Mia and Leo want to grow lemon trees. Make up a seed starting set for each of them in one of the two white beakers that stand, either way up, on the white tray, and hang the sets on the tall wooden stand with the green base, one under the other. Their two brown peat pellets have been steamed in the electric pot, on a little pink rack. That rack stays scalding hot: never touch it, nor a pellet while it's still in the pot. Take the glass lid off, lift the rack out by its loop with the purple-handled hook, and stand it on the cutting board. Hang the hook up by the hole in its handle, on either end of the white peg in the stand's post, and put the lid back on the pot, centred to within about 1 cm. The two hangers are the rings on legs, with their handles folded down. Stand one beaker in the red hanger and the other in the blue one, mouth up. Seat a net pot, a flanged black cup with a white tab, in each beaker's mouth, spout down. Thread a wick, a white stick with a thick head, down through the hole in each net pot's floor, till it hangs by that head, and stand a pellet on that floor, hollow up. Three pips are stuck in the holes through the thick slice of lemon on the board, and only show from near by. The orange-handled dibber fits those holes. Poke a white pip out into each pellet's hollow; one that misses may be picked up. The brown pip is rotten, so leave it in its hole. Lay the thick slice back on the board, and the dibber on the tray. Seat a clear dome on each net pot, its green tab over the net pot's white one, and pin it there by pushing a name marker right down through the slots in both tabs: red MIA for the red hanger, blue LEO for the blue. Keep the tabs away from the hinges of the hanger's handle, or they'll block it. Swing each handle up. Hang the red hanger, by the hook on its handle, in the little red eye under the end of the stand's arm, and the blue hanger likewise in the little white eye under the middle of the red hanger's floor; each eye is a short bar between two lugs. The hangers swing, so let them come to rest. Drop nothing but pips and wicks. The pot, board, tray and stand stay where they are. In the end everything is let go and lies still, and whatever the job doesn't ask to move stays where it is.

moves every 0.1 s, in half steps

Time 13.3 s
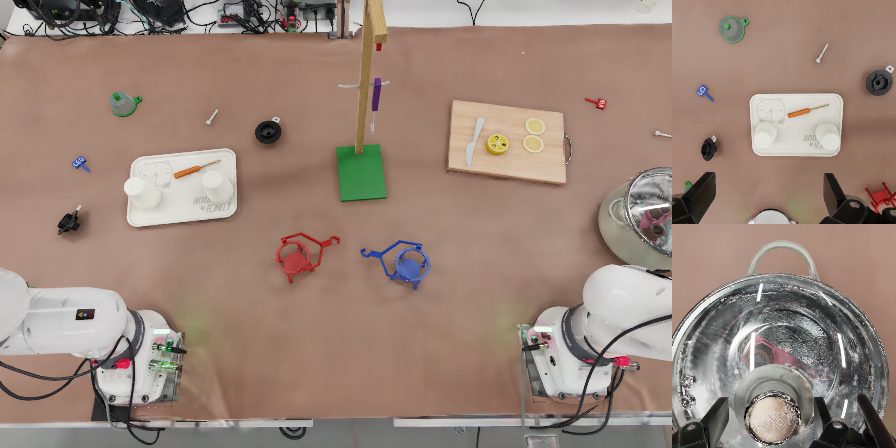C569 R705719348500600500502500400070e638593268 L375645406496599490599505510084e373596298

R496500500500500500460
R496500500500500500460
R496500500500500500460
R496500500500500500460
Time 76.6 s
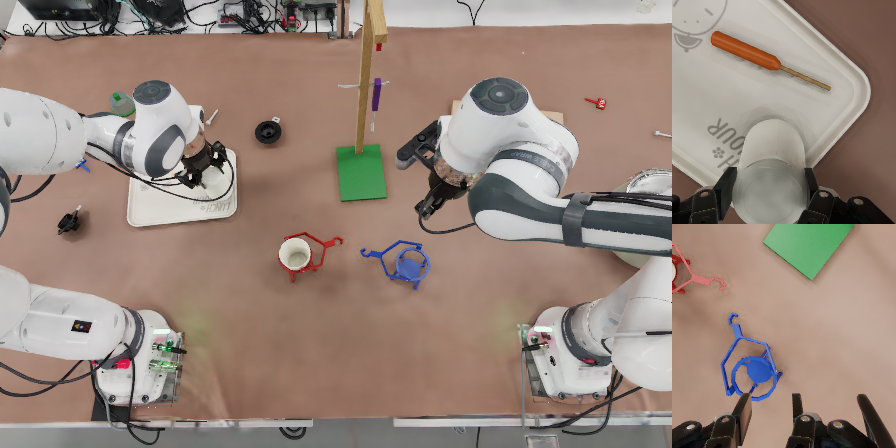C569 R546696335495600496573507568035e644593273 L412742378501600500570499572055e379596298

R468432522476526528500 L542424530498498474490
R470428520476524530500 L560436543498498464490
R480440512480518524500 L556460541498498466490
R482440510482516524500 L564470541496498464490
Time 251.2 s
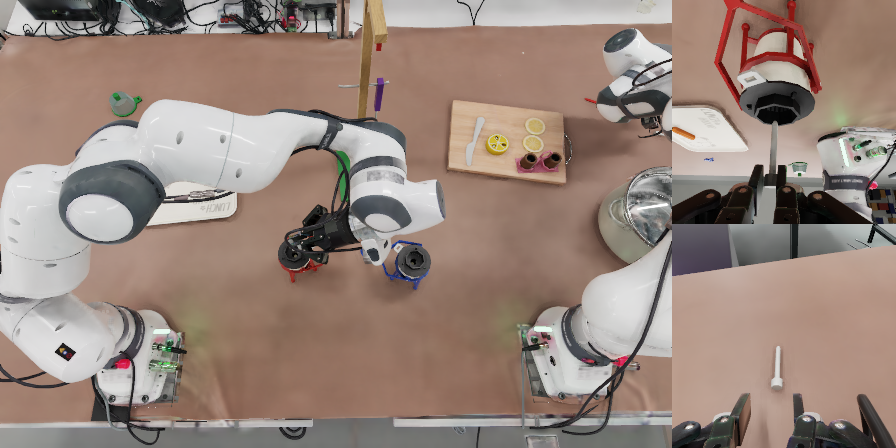C569 R727748427569571485479500402036e654630344 L470714323422563499502502400012e421624318

L500488498
L500494496
L500500494
L500504494
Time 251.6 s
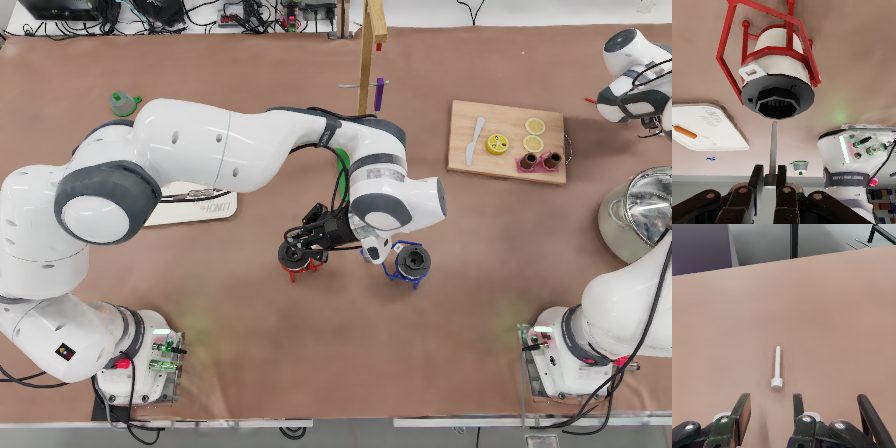C569 R727748427569571485479500402036e654630344 L471713323422563499502501400012e420623317

L500504496
L500504498
hold
L500504500
L500504500
L500504500
L500504500
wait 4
L500512500
L500522500
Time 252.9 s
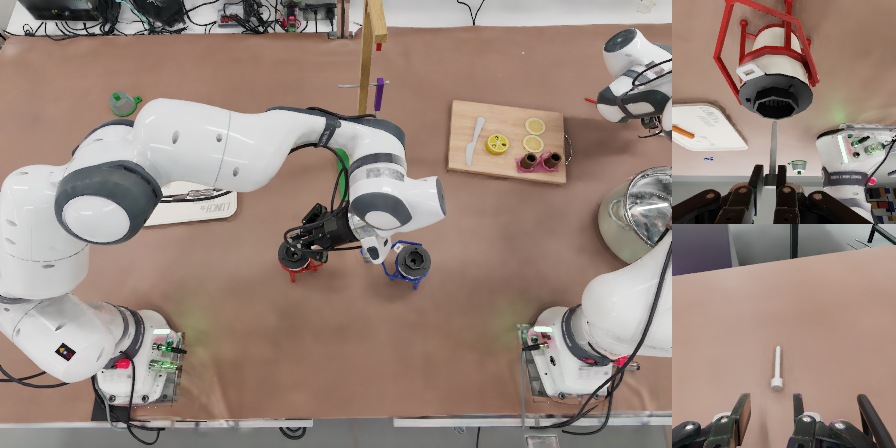C569 R727748427569571485479500402036e654630344 L470713323422562498502500400012e420624318

L500532500
L500540500
L502542500
L504540500
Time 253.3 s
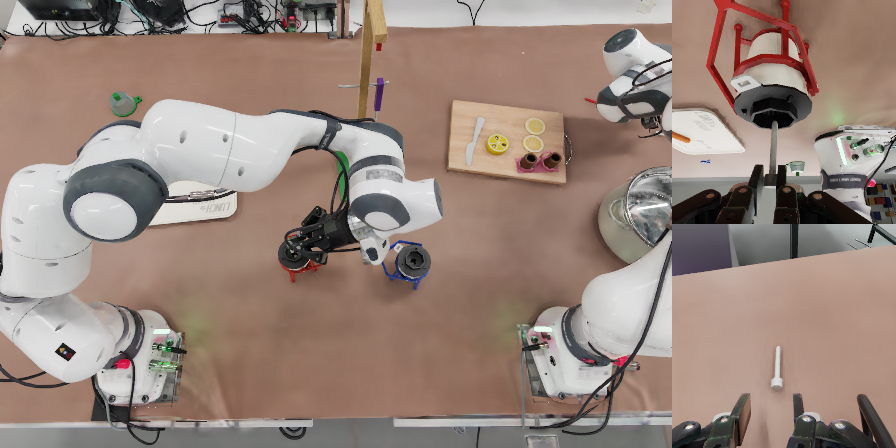C569 R727748427569571485479500402036e654630344 L470717323421562496503498400012e421626319

L504530502
L504526502506504498490
L504526504506504498490
L506524504508504498490
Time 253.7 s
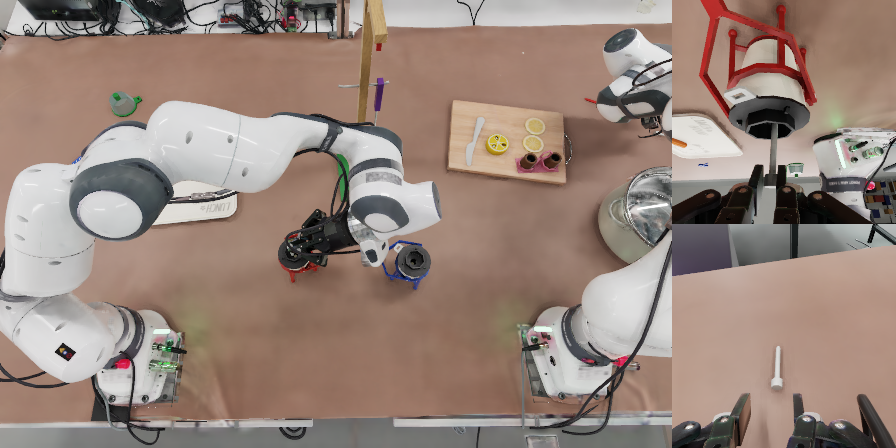C569 R727748427569571485479500402036e654630344 L470720322421561496503497400012e422627320

L506528506508504498490
L506530508508504498490
L506528508508502496490
L506524510508502496490
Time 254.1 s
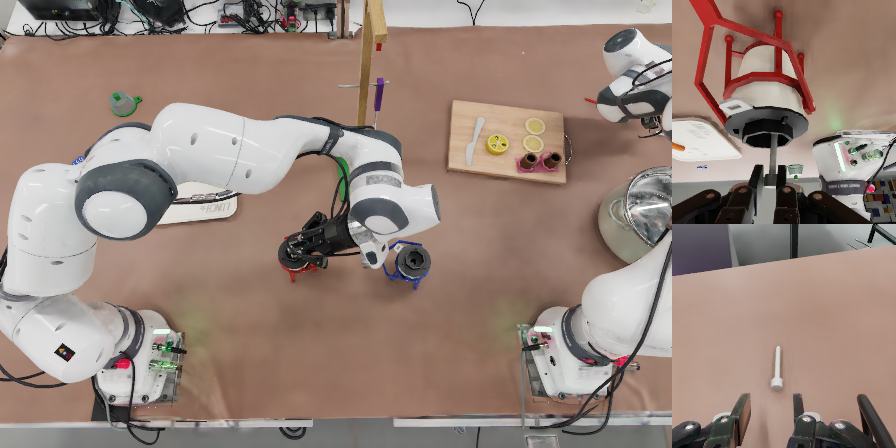C569 R727748427569571485479500402036e654630344 L470722322421561495503496400012e422628320

L504518510510504496490
L504514510510504496490
L504514510510504496490
L504514510510504496490
L504514510510504496490
L504514510510504496490
L504514510510504496490
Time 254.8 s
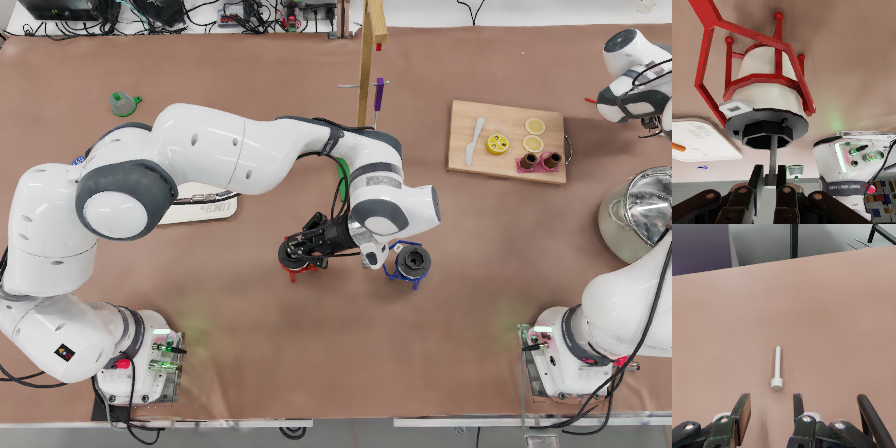C569 R727748427569571485479500402036e654630344 L470722322421561496503497400012e422628320

L504514510508502496490
L504514510508502496490
L504514510508502496490
L504514510508502496490
L504514510508502496490
L504504510508502496490
L504494510508502496490
L504482510508502496490
L504472510508502496490
L504460510508502498490
L502452510508502498490
L500446510506502498490
L498442508
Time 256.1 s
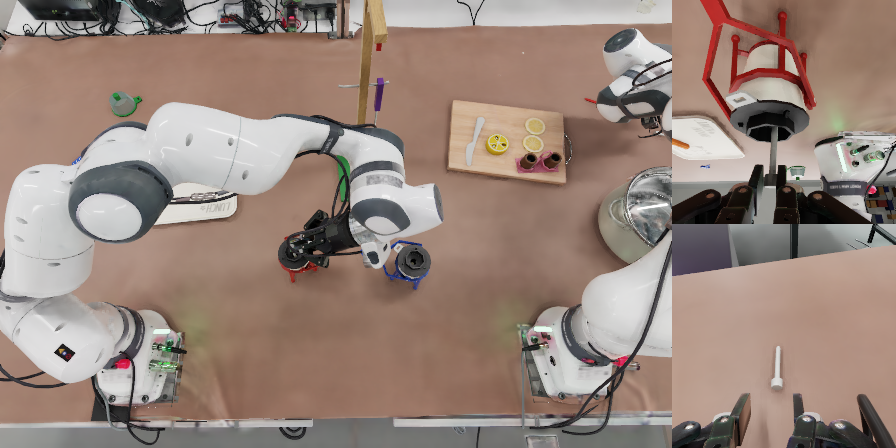C569 R727748427569571485479500402036e654630344 L471719322422563497502499400012e422626319

L496450508
L494460506
L494468506
L494474504
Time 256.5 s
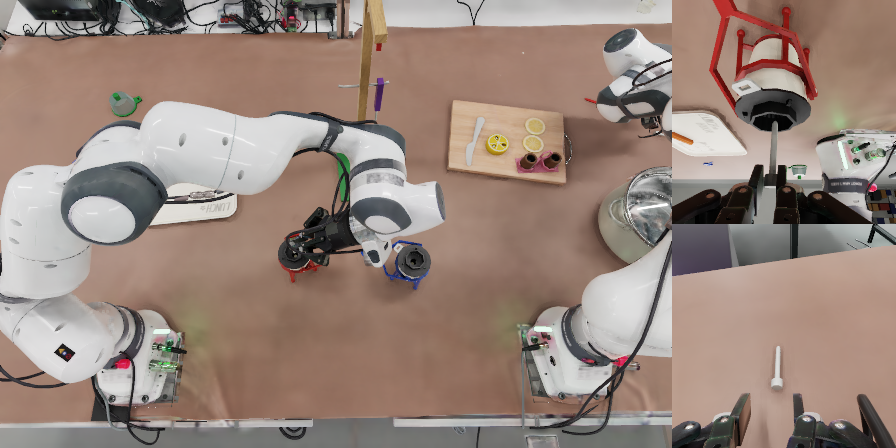C569 R727748427569571485479500402036e654630344 L471717323422563499502500400012e421625318

L494476504
L494476504
L496478504
L498482504
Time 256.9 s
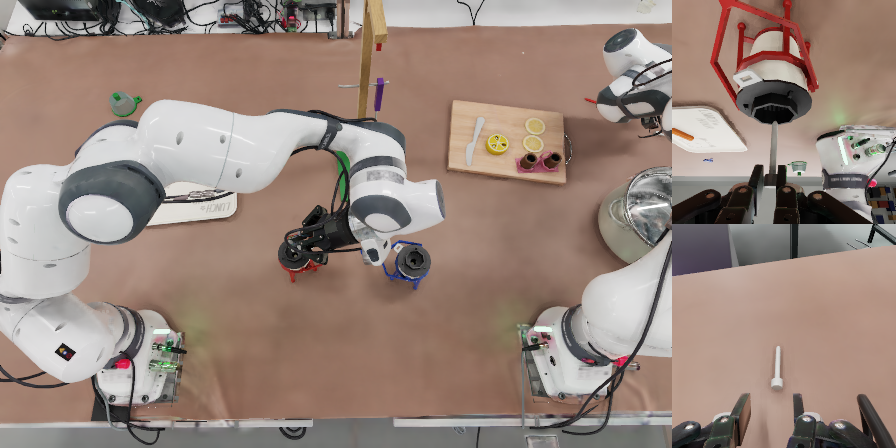C569 R727748427569571485479500402036e654630344 L470714323422562498502500400012e421624318

L500490502
L500496500
hold
hold
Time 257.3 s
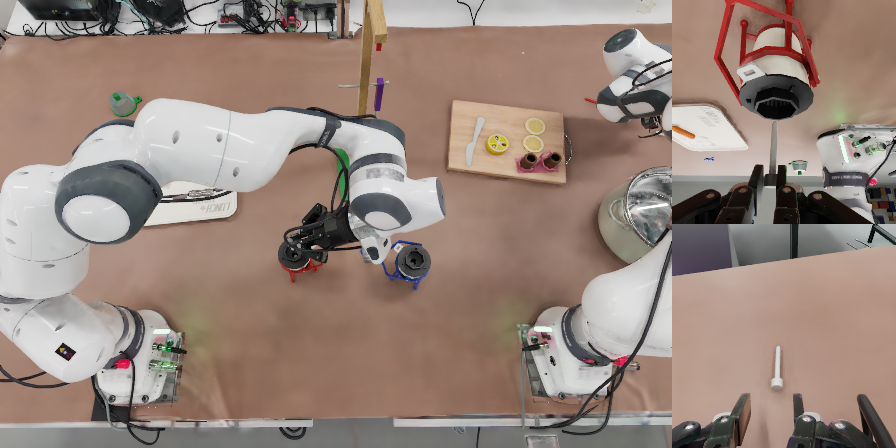C569 R727748427569571485479500402036e654630344 L470713323422563499502500400012e420624318

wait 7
L500512498
L500522498
L500532498
L500542498
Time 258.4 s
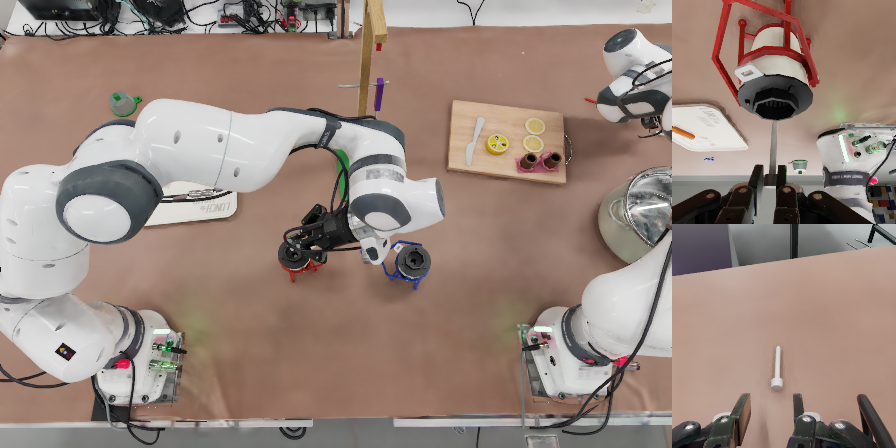C569 R727748427569571485479500402036e654630344 L470714323422562498502500400012e420624318

L502546498
L506548500
L506540500
L508536502
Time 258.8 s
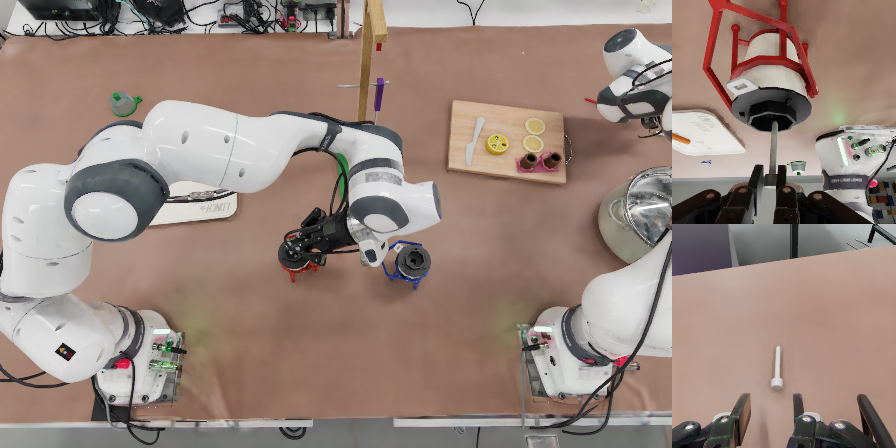C569 R727748427569571485479500402036e654630344 L469718323421561497502498400012e421626319

L508534502506500498490
L508532504506500498490
L508534504506500498490
L510538504506500496490
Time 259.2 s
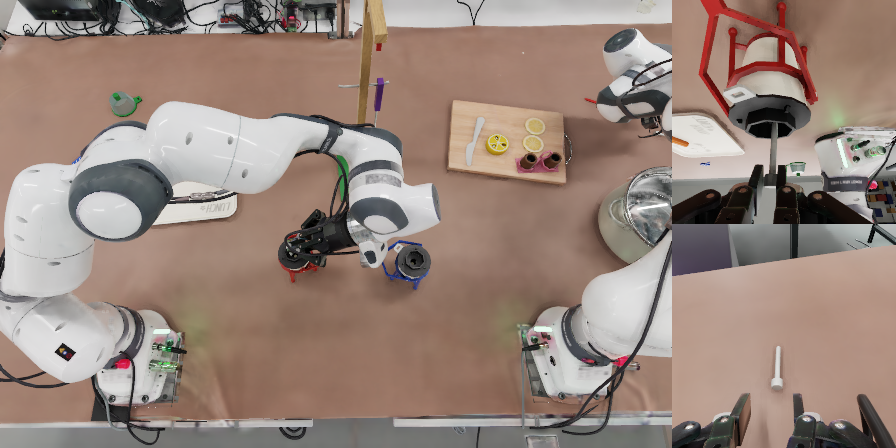C569 R727748427569571485479500402036e654631344 L469720322421561496502497400012e422627319

L510536504506500496490
L508532506508500496490
L508526506508502498490
L508522506508502498490
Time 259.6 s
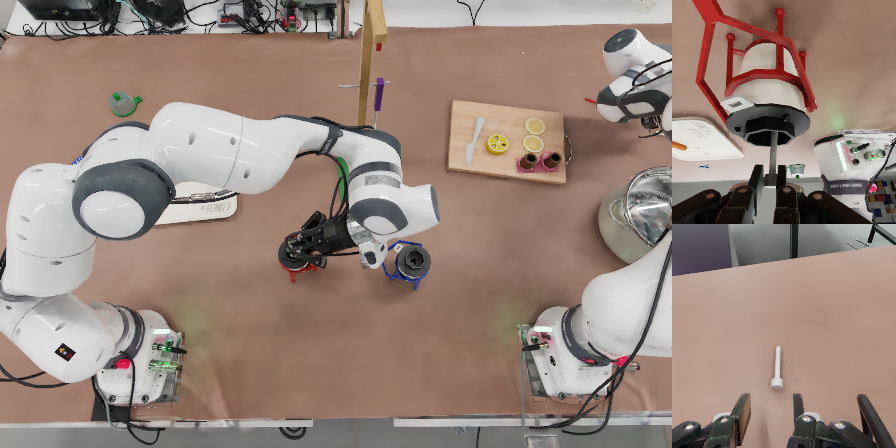C569 R727748427569571485479500402036e654631344 L469722322421561496502496400012e422627320

L508520506508502498490
L508520508508502496490
L506518506508500498490
L504512504506500498490
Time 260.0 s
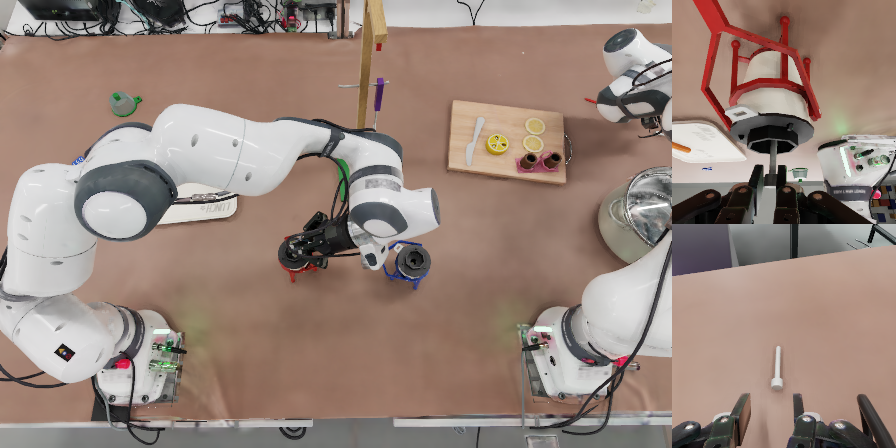C569 R727748427569571485479500402036e654631344 L470724323422562498501499400012e423628320

L502506502
hold
hold
hold
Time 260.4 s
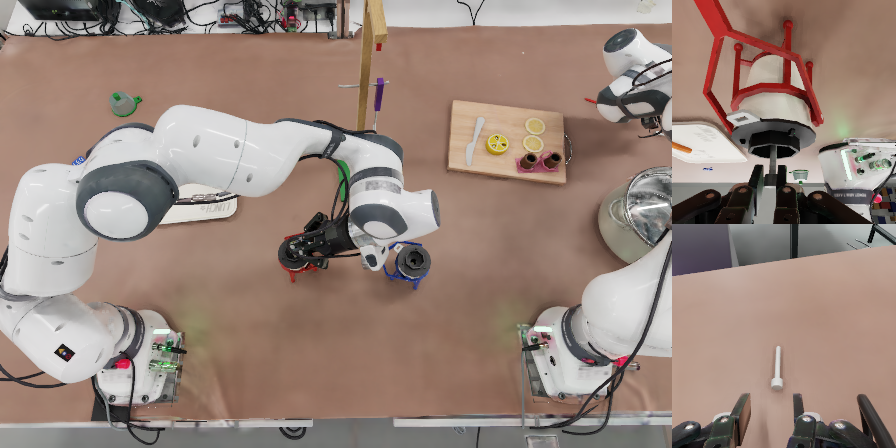C569 R727748427569571485479500402036e654631344 L470724323422562499501500400012e423628320

hold
L500502500
L500506500
L500510500
L498514500
L498516500
L498516500
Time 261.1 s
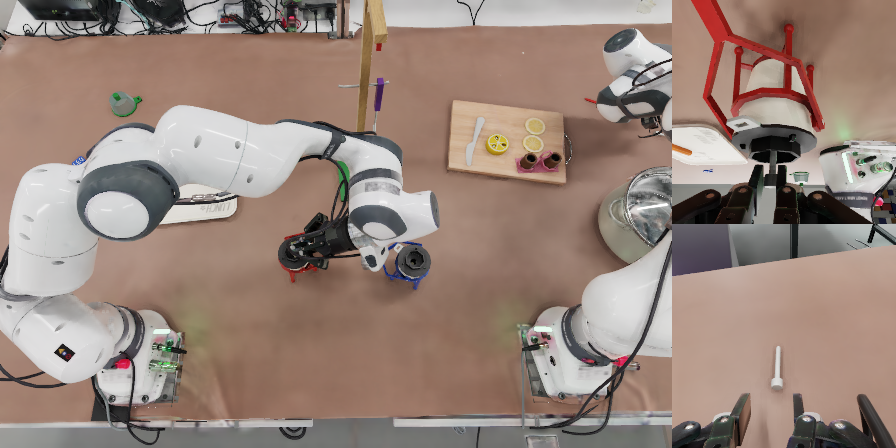C569 R727748427569571485479500402036e654631344 L470726323422563499501501400012e423628320

L498512500
L500508500
L500504500
hold
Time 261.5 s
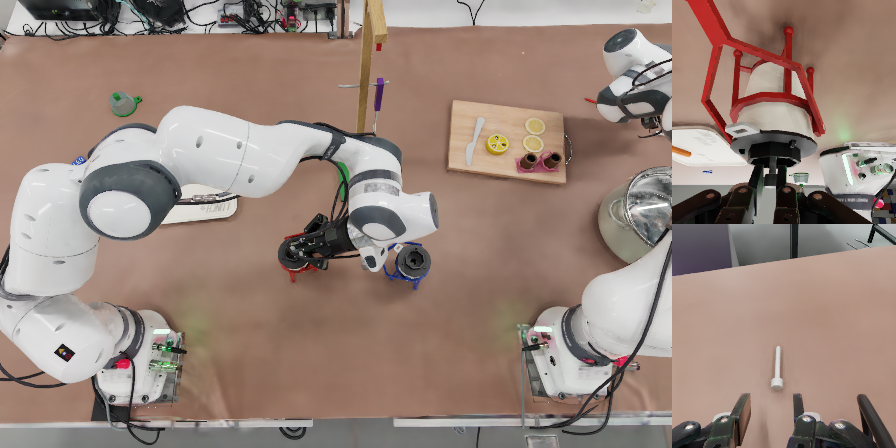C569 R727748427569571485479500402036e654631344 L470727323422563499501500400012e423629320

hold
R510510498 L500502500500498500516
R518518496 L500502500500498500516
R528530496 L504490500500498500516
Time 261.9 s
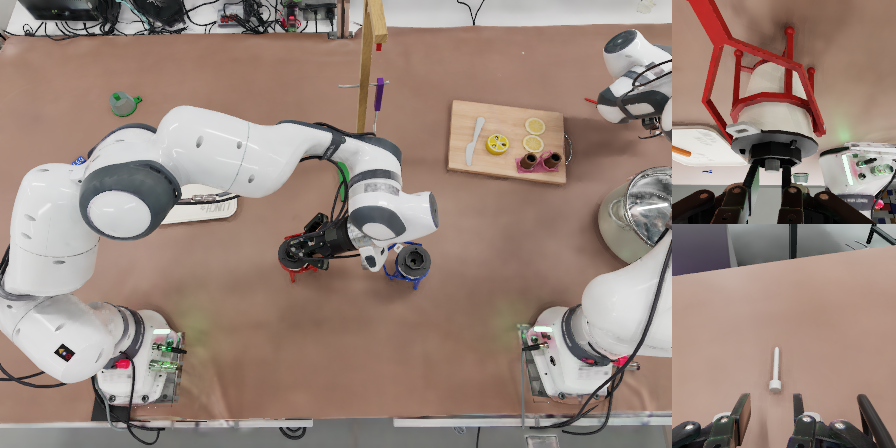C569 R728749426570570485479499402036e654631344 L470727323422563499502501400023e423629320

R534538496 L510476498498500500509
R534536500 L516460498
R530532504 L520446498
R524524506 L518442498
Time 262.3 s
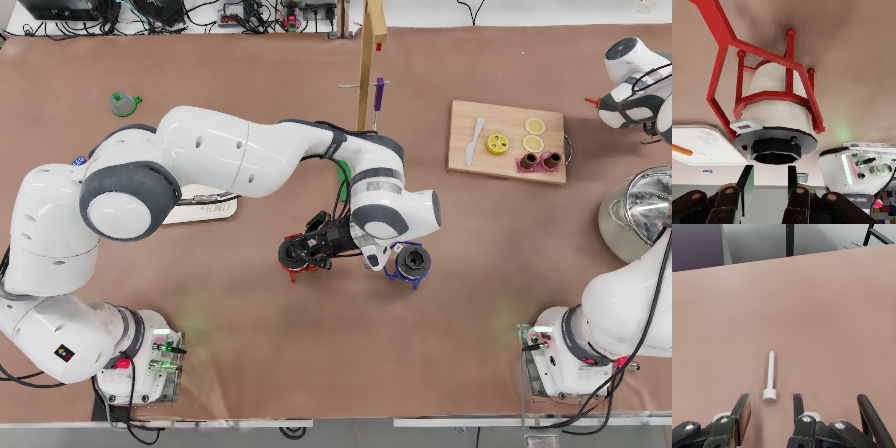C569 R732754425570570483478498402036e656634346 L472725323422563499502501400028e423629320

R520520508 L516442498
R518516506 L512446498
R516516506 L508448496
R516514506 L506452496
